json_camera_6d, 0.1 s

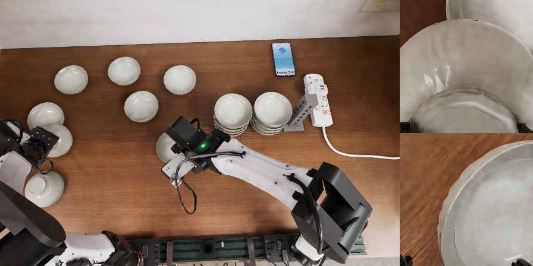R -41 65 745, -28 12 95, -69 -72 -11, 51. L -481 29 759, -26 -17 95, 56 -83 0, 57. Camera 793, -1 -36 -93
{"right": {"position": [-0.041, 0.065, 0.745], "rotation": [-0.673, 0.683, -0.285, -0.685, -0.720, -0.108], "gripper": 0.051}, "left": {"position": [-0.481, 0.029, 0.759], "rotation": [-0.789, -0.528, -0.315, 0.556, -0.831, 0.001], "gripper": 0.057}}

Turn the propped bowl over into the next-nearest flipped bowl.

{"right": {"position": [-0.028, 0.054, 0.712], "rotation": [-0.757, 0.470, -0.453, -0.466, -0.875, -0.128], "gripper": 0.052}, "left": {"position": [-0.479, 0.015, 0.730], "rotation": [-0.781, -0.524, -0.338, 0.564, -0.825, -0.025], "gripper": 0.016}}
